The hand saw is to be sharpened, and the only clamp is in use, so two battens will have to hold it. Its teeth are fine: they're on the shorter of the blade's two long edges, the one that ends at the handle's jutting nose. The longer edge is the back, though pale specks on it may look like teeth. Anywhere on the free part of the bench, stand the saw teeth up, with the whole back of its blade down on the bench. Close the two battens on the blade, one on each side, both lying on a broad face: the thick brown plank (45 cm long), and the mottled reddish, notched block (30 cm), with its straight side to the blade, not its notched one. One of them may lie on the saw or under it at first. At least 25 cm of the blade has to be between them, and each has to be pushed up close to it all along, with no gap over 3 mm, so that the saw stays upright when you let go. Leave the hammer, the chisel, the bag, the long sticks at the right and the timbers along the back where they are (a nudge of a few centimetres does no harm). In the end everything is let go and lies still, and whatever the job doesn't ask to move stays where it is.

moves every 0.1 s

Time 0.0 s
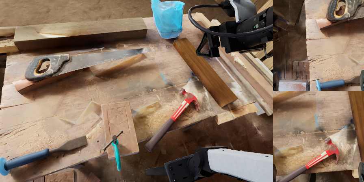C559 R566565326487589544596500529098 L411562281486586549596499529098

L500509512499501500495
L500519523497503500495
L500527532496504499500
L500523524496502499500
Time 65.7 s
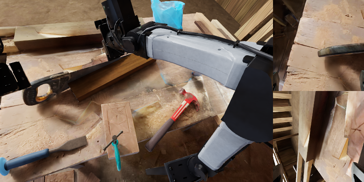C559 R483593357452560565536580453082 L423593299464582544583506556098

R478503513495507496505
R479504512496506496506
R479505510496506496500
R481506510496505496505
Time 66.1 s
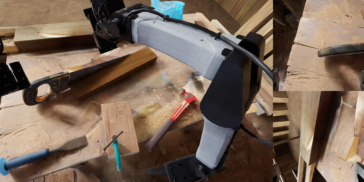C559 R476589361458564565537577449090 L423593299464582544582506556098

R482507508496505496500
R487511506496504497500
R489512505497504497500
R490513504496504497500
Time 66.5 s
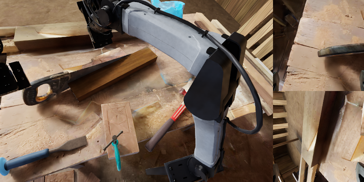C559 R472587364460565565538576446092 L423593299464582544582506556098

R489514503496504497500
R491515501497503497500
R491516501497503497506
R491516502497503497506
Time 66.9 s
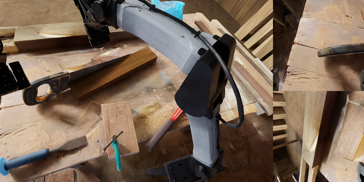C559 R470585365462566565538575445096 L423593299464582544582506556098

R490515503497503497500
R491517501496503497500
R493518500497503497500
R495518499497502497500
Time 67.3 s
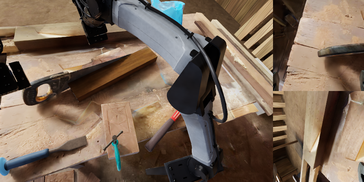C559 R469585366463567565538574445097 L423593299464582544582506556098

R496519499497502497500
R496519499497502497500
R496520499497502497500
R497521498497502497500
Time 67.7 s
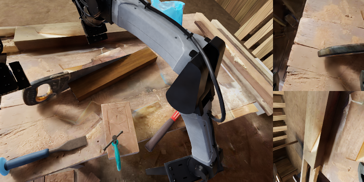C559 R468584366463567565538574445097 L423593299464582544582506556098

R497521498497502497500
R497521498497502497500
R497521498497502497500
R497521498497502497500
R496521498497502497500
R496521498497502497500
R497519498497501498500
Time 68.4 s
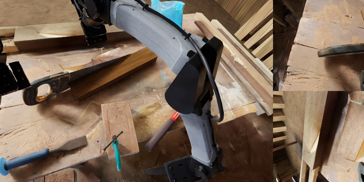C559 R468585366464567565538574444097 L423593299464582544582506556098

R498516499497501498500
R499515499497501498500
R499514499498501498500
R499514499498501498500
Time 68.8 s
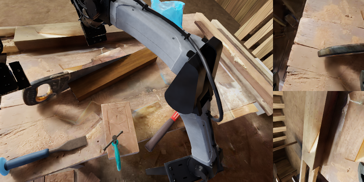C559 R468586365464567565538574444097 L423593299464582544582506556098

R499515499498501498500
R499515499498501498500
R499515499497501498500
R499515498497501498500
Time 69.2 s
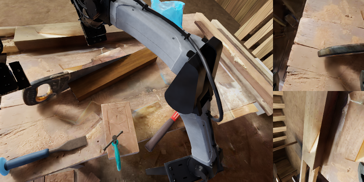C559 R468586366464567565538574444097 L423593299464582544582506556098

R499515499498501498500
R499515499498501498500
R499515498497501498500
R499515498497501498500
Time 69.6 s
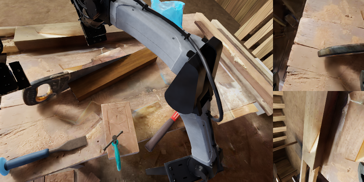C559 R468586366464567565538574444097 L423593299464582544582506556098

R499515499497501498500
R499515499498501498500
R499515499498501498500
R499515498497501498500
R499515498497501498500
R499515499497501498500
R499515499498501498500
R499515499498501498500
done
